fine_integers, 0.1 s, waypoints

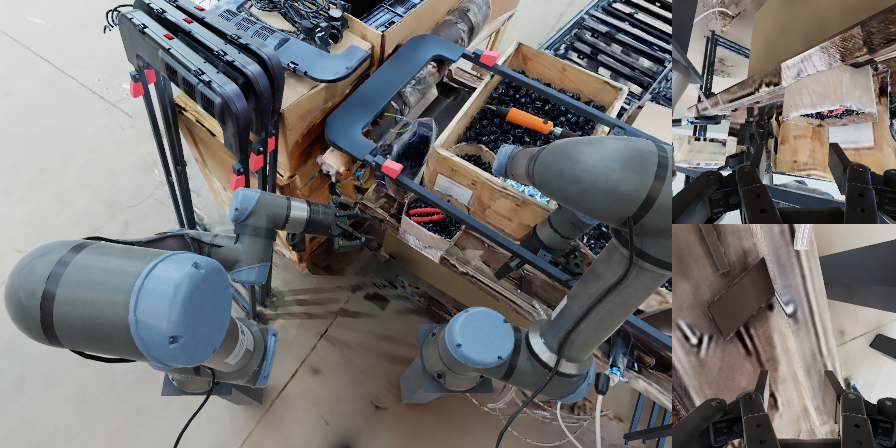R 206 -458 47, -11 27 -96, -56 78 28, 45. L 263 -100 178, 7 -87 -48, 99 11 -6, 53. Camera -190 -27 1016, 49 0 -87, -1 -100 -1
20628,-45838,4679,9239,-29458,-4582,4544,26328,-10013,17764,14502,16779,-9250,5287

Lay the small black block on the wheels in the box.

20376,-46441,3971,8059,-29979,-4197,4589,26397,-10019,17740,14516,16688,-9168,5213
